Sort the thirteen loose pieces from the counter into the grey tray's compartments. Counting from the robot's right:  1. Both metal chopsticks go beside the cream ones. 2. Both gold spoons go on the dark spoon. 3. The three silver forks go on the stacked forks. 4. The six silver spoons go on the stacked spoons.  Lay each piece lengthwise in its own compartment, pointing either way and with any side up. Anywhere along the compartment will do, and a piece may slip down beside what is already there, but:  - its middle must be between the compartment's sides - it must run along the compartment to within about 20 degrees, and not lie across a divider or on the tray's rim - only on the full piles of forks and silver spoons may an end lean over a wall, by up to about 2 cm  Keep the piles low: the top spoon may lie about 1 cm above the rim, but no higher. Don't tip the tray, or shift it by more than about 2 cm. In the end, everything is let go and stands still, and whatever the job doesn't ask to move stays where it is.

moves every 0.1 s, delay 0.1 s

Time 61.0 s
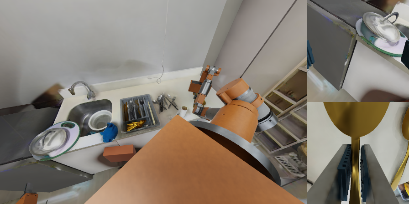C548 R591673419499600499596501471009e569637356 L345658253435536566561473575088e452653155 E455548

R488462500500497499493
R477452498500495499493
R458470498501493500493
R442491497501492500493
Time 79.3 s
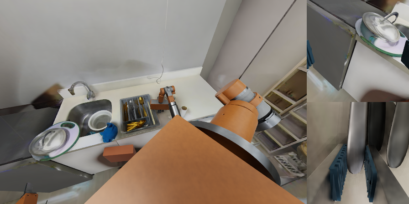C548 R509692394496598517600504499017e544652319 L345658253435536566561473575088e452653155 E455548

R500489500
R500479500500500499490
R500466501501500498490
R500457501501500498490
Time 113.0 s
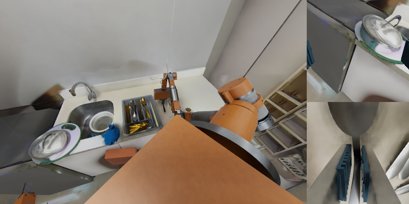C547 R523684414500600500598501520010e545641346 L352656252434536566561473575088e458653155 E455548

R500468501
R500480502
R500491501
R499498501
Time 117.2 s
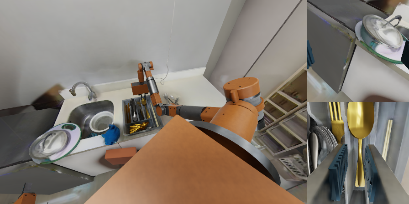C547 R484663407500600501596500527017e518627348 L352656252434536566561473575088e458653155 E455548

R561505519500497500500
R562504519500498499505
R562505519501498499505
R560505519501497500511
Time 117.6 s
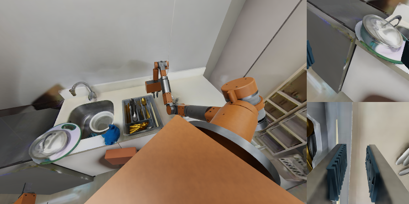C547 R510665416500600500595500531020e534632354 L352656252434536566561473575088e458653155 E455548

R561504518500497500509
R561504518500497499511
R561505518500497499508e547500513
R555512516496497498510e542496514
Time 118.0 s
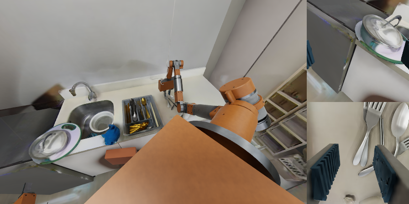C547 R535667423499600501593500537036e551634359 L352656252434536566561473575088e458653155 E455548

R550519514492497496507
R529522507490498496500
R511524501488499495500
R502518500493500497500
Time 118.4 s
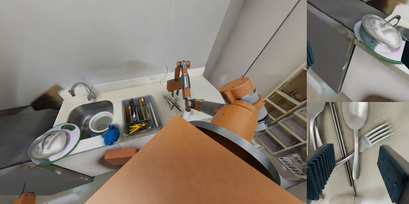C547 R550668425505599488592500539044e560624362 L347648252436536567562473574088e452646153 E455548

R499513500
R500507500
R500502499
hold
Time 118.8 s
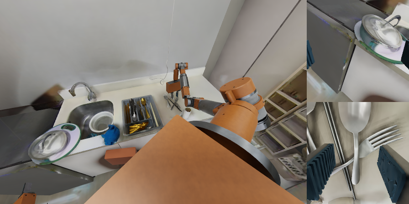C547 R552680428507599485592500540044e562629367 L352656252434536566561473575088e458653155 E455548

hold
R500506500500500500481
R499512499500500500481
R499516498500500500482
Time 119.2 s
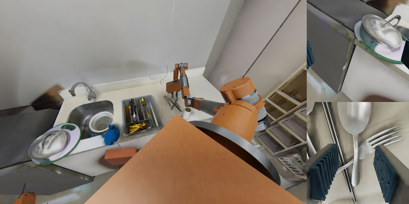C547 R552681428507599485592500540032e562630366 L352656252434536566561473575088e458653155 E455548

R499517499500500500490
R500514499499500500495
R500511499
R500506500500500500480
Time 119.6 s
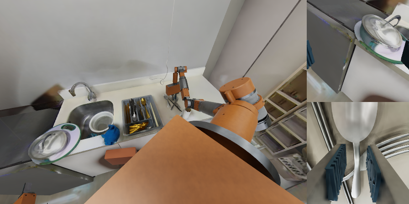C547 R552687428507599485592500540020e562631365 L352656252434536566561473575088e458653155 E455548

R500502500500500500480
R500500500500500500488
R500500500500500500488
R500500500500500500488
R500491500
R500481499
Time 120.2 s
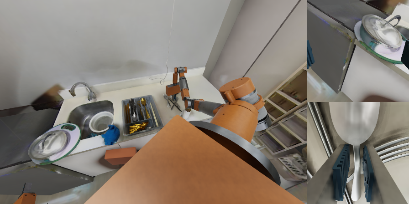C547 R552688428507599484592500540013e562631365 L352656252434536566561473575088e458653155 E455548

R500469500
R500461501
R500470502
R500482502
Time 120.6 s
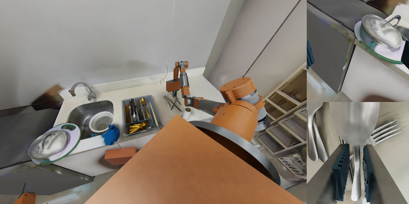C547 R551675427506599484592501540013e562629367 L352656252434536566561473575088e458653155 E455548

R500492501
hold
hold
hold
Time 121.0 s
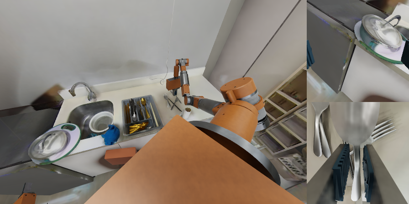C547 R551671428506599485592501540013e562628368 L352656252434536566561473575088e458653155 E455548

R498496499507495503490
R495491498514491507490
R479491488510475506490
R464493478505459503490
R453495473503455501490
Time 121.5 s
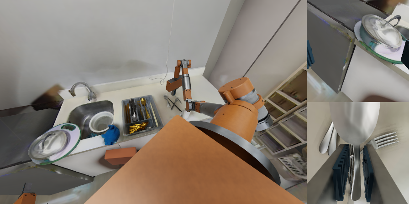C547 R545668424500600499576501565013e564634362 L352656252435536566561473575088e458653155 E455548

R450498470501456499490
R447498470500455499490
R447498471500454499490
R447498470500454500490
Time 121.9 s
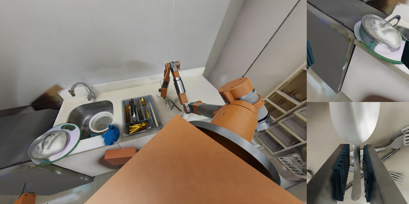C547 R523666412500600500516500599013e560636359 L352656252434536566561473575088e458653155 E455548

R447498470500455500490
R447497470500454499490
R447497470501453499490
R447497471501454500490
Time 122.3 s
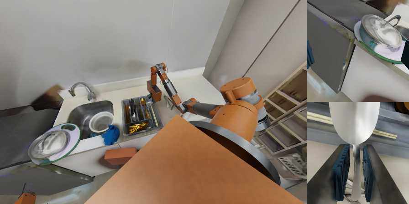C547 R500665398500600501447500585013e551635359 L352656252434536566561473575088e458653155 E455548

R447498471500454500490
R447498470500453499490e472487507
R447497470501453499490e470484506
R454503475504457499490
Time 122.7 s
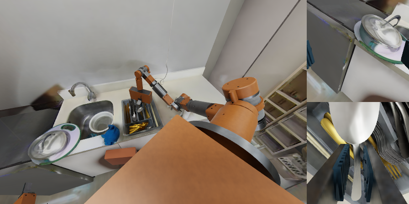C547 R477664385500600501404500528013e540631360 L352656252434536566561473575088e458653155 E455548

R462509479507461500490
R478518488513476501490
R491525497517491502490
R498522498509496501490
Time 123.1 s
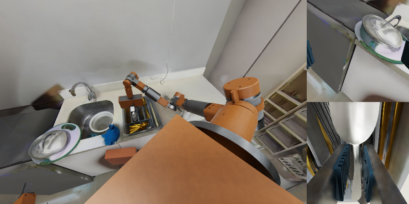C547 R463669378496599516402499481013e535630359 L352656252434536566560473575088e458653155 E455548

R501516498
R500507500500500500514
R500501500500500500507
hold
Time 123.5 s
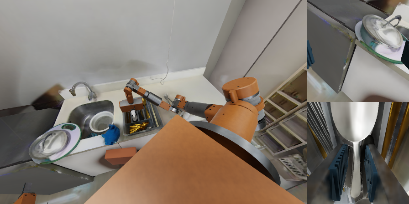C547 R463674378495598520402500479020e537633357 L352656252434536566561473575088e458653155 E455548

hold
hold
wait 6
R500490500495503499500
R501479500490506498500
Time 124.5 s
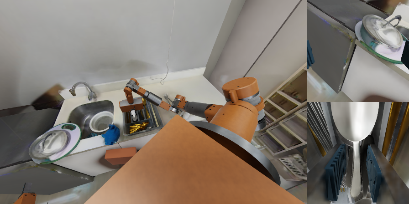C547 R463674378497598518402500480021e537632357 L352656252434536566561473575088e458653155 E455548

R509472510488519500500
R519470519487532500500
R529483530492542501500
R536498537499548502500
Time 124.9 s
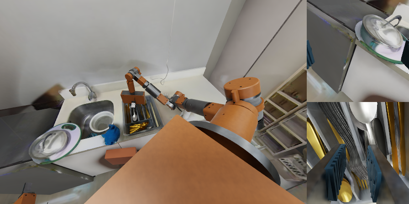C547 R469663383500600502401500517021e534628361 L352656252434536566561473575088e458653155 E455548

R540503539500549501500
R541505538499548500500
R541505538500548500500
R540504539500548501500
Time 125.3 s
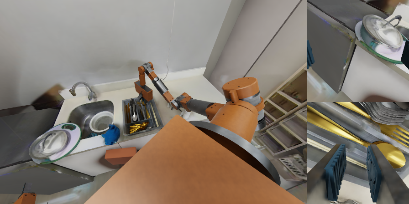C547 R486663400500600501440499580021e542629363 L352656252434536566561473575088e458653155 E455548

R540503538500548501500
R540503538500549501500
R540504538500549501508
R540504537499548501508
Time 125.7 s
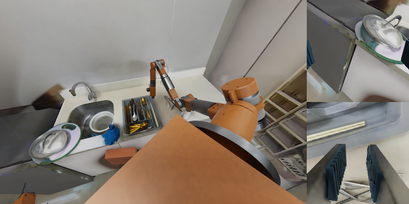C547 R504665417500600501511499599023e547629365 L352656252434536566561473575088e458653155 E455548

R539503537499549501510
R539504537500549500506
R538503537500548501508
R538503537499548501506
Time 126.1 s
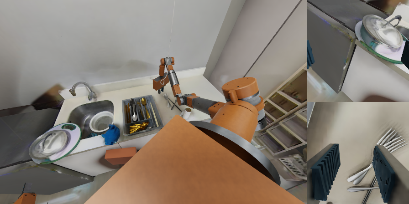C547 R521667434500600501577499564036e550626369 L352656252434536566561473575088e458653155 E455548

R532511531500542501507
R524519524500536501505
R513522512499521500500
R503523503499508500500
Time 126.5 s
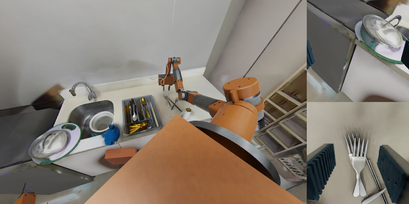C547 R533673446500600500600500510044e552621373 L352656252434536566561473575088e458653155 E455548

R502518501
R500514499
R500507500
hold
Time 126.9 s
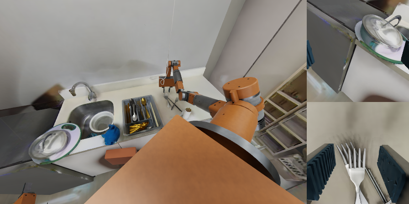C547 R534679447500600500600500505044e552621373 L352656252434536566561473575088e458653155 E455548

hold
hold
R500506497504499504491
R500512493507497507491
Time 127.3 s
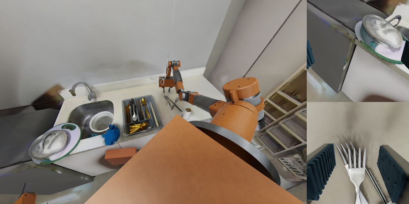C547 R534680447499600502600501505042e553623372 L352656252434536566560473575088e458653155 E455548

R502517493505498505490
R503521494503499503493
R501516497
R500512498
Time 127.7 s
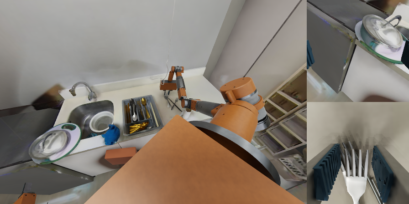C547 R535687445492599508599508508032e557631365 L352656252434536566561473575088e458653155 E455548

R500506499500500500469
R500501500500500500469
R500501500500500500477
R500500500500500500477
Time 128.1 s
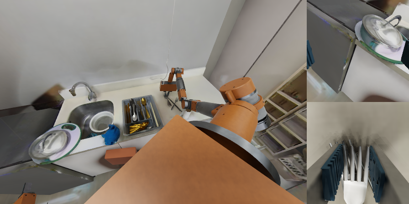C547 R534689445491599509599508508024e557631364 L352656252434536566561473575088e458653155 E455548

R500500500500500500477
R500491500500500498490
R500481500
R500469501500500497490
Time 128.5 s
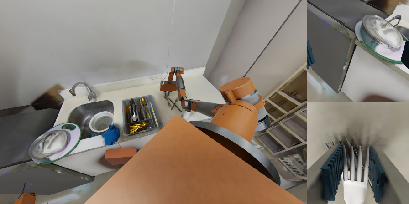C547 R535686444493599508599506508024e557631364 L352656252434536566561473575088e458653155 E455548

R501460501501500495490
R499469502501500497490
R499481501500500498490
R500491501
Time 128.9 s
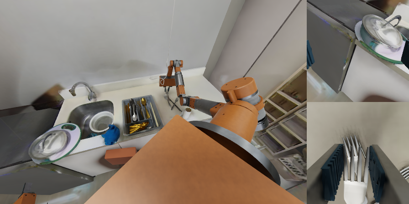C547 R534673444498600508600502508024e554628367 L352656252434536566561473575088e458653155 E455548

hold
hold
hold
R494494497495500500490
R487487494490499499490
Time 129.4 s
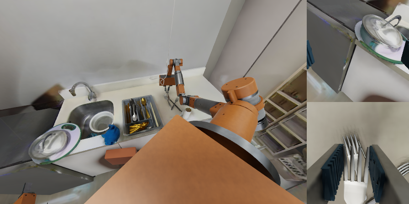C547 R534671444499600507600501508024e553626369 L352656252435536566561473575088e458653155 E455548

R467488489495497500490
R450492483499496501490
R444495479500495500490
R442495479500495500490
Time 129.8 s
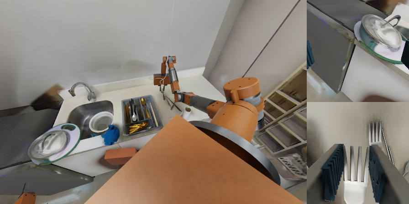C547 R519667438499600500599501512024e544622370 L352656252434536566561473575088e458653155 E455548

R443496478500496500490
R443496479500496500490
R443496479500495500490
R442496478500495501490
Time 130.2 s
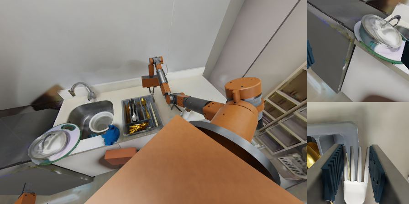C547 R495665429500600500598500518024e529620365 L352656252434536566561473575088e458653155 E455548

R442496477500495501490
R443496478500495500490
R454508484511496503490
R465520488522497506490
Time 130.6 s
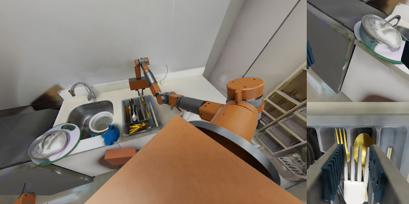C547 R471664421498600504597501525024e517617359 L352656252434536566560473575088e458653155 E455548

R483527491516498504490
R496530494507499502490
R502522499
R501516498
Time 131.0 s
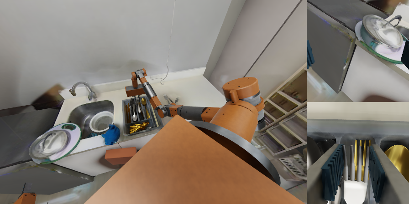C547 R465674418493597523596501527024e518629346 L352656252434536566561473575088e458653155 E455548

R500508499499500499514
R500502499499500499507
hold
hold
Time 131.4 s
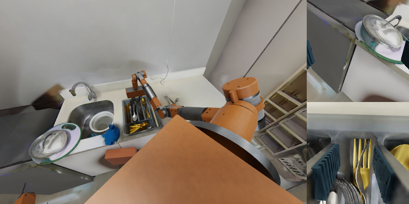C547 R465677418493597523596500527033e519630346 L352656252434536566561473575088e458653155 E455548

hold
hold
hold
hold
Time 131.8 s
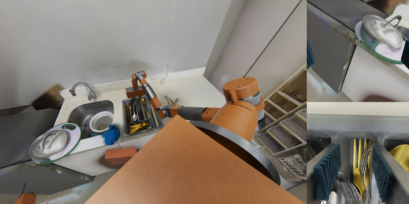C547 R465677418493597523596500527032e519629347 L352656252434536566561473575088e458653155 E455548

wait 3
R501489500496500499500
R501479499491500498500
R514467502486499496500
R528458503482499495500
R545477506490500498500
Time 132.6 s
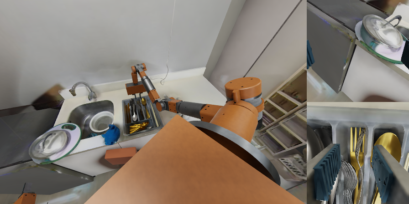C547 R469667417499600505596500528032e517622354 L352656252434536566561473575088e458653155 E455548

R556497509
R563507505
R563508505
R562507506
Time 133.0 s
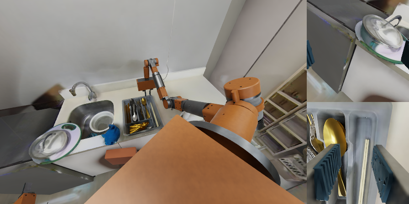C547 R493664420499600500596501529032e529625360 L352656252434536566561473575088e458653155 E455548

R563508505
R564508505500499499508
R564507505500499499508
R557514505500500499508
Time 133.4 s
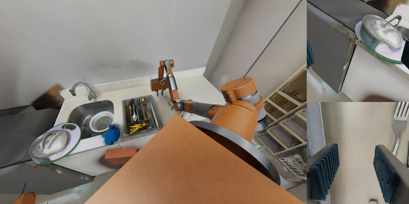C547 R519667422499600500596501530037e547632360 L352656252434536566561473575088e458653155 E455548

R549523504500500500505
R529525502
R511525499
R502519499
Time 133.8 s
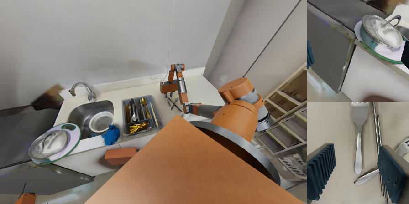C547 R536675424499600501596501529044e560637358 L352656252435536566561473575088e458653155 E455548

R500514499
R500508499
R500502500
hold
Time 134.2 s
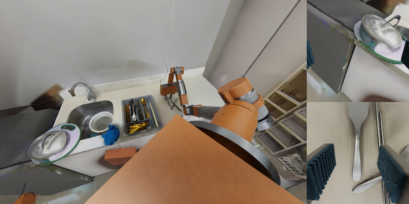C547 R536680423499600500596501530044e560638356 L352656252434536566561473575088e458653155 E455548

hold
R500507501500500500487
R499514501500500500487
R499518500500499499486
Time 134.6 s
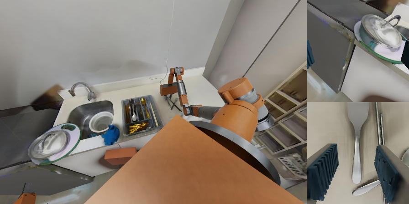C547 R536682424499600501596501530035e560638356 L352656252434536566561473575088e458653155 E455548

R500520500500499500490
R500516500499500500495
R500512499
R499507499500500500475
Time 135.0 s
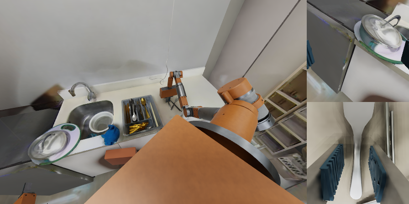C547 R536689424499600500595501530025e560639354 L352656252434536566561473575088e458653155 E455548

R500502499500500500475
R500500500500500500484
R500500500500500500485
R500500500500500500485
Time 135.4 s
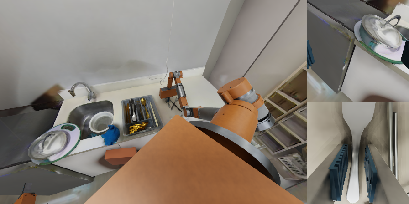C547 R536690424499600500595501530017e560639354 L352656252434536566561473575088e458653155 E455548

R500490500
R500479500
R500467501
R500457501
R500467501
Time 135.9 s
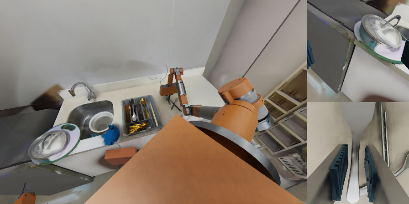C547 R536680423499600499595501530017e560638356 L352656252434536566561473575088e458653155 E455548

R500480502
R500491501
R500498501
hold
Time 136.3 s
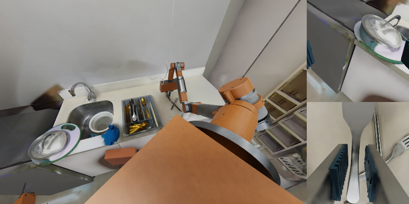C547 R535672424499600500595501530017e559635359 L352656252434536566561473575088e458653155 E455548

hold
R494494498
R488487495
R469488487
R452492480
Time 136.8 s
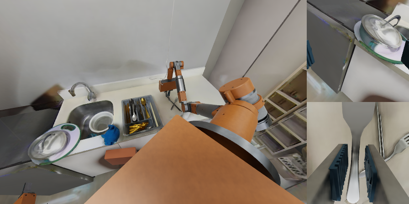C547 R532669422500600500595500530017e555635359 L352656252435536566561473575088e458653155 E455548

R446494478500501501490
R444496477
R444496476
R444496476
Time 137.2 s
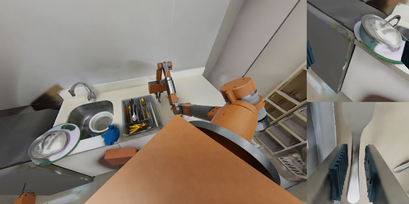C547 R509666412499600500596501528017e540634355 L352656252434536566561473575088e458653155 E455548

R444496476
R445495476500500500490
R445497476
R446498477500501500490
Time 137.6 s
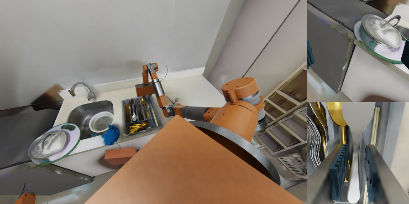C547 R486664402499600500596500528017e525632348 L352656252434536566561473575088e458653155 E455548

R461513483
R475527489
R490529493
R498526497
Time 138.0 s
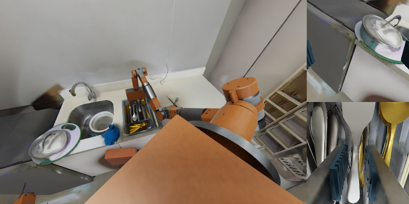C547 R471671396499600501596500527017e517630342 L352656252434536566560473575088e458653155 E455548

R500520499
R500515499
R501508500500500500514
R501502500500500500506
